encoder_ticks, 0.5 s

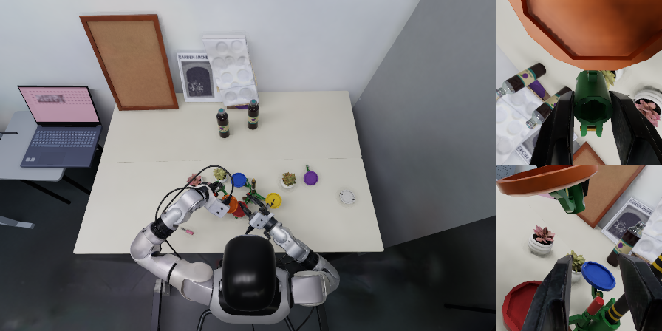R joints -18 -33 37 -41 4 23 0, 275 28 173, 67 74 0, 66 -60 46, 35. L joints -58 76 -28 -27 8 5 -72, 310 123 200, 51 -34 -79, -52 61 -60, 25. Camera -9 14 1030, 44 1 -90, 3 -100 1
1843,1672,2474,1582,2088,2315,2049,35,1386,2916,1731,1743,2143,2102,1224,25

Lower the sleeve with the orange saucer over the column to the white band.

1833,1701,2581,1598,1944,2280,1966,36,1373,2929,1716,1743,2132,2102,1242,0
